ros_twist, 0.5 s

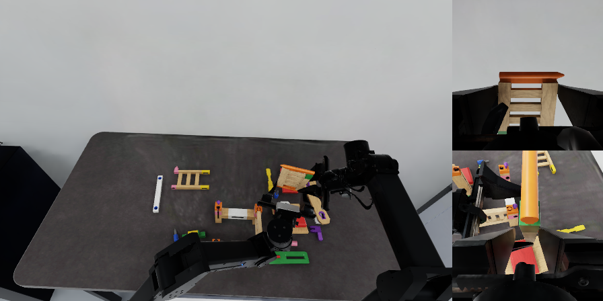R 357 -187 261, 22 67 -70, 97 -23 8, 29. L 363 -155 238, 96 -25 12, 25 97 1, 78. Camera -55 41 886, 66 1 -75, 4 -100 2

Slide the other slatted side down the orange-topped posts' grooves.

right_twist: {linear: {x: 0.003, y: 0.001, z: -0.001}, angular: {x: 0.01, y: 0.00, z: 0.01}}
right_gripper: {position: 0.000}
left_twist: {linear: {x: 0.000, y: 0.000, z: 0.000}, angular: {x: 0.00, y: 0.00, z: 0.00}}
left_gripper: {position: 0.042}
